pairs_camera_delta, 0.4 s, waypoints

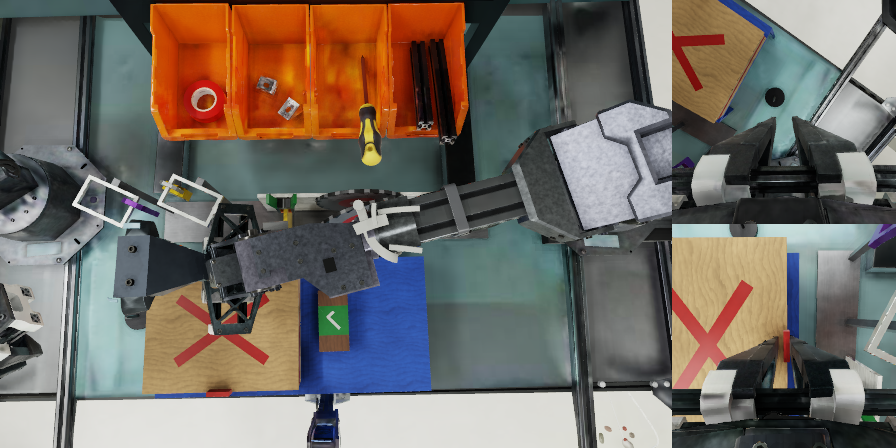R -157 64 530, -44 15 89, -2 -99 16, 11. L -339 142 420, 13 36 92, -82 56 -10, 16. Camera 682, 2 -16 -99

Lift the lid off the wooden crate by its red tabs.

R: position x=-2 y=-1 z=-4 rotation rx=-0.1 ry=-0.1 rz=+0.0 grip=-11 | L: position x=+0 y=+0 z=+0 rotation rx=-0.1 ry=+0.0 rz=+0.0 grip=+1
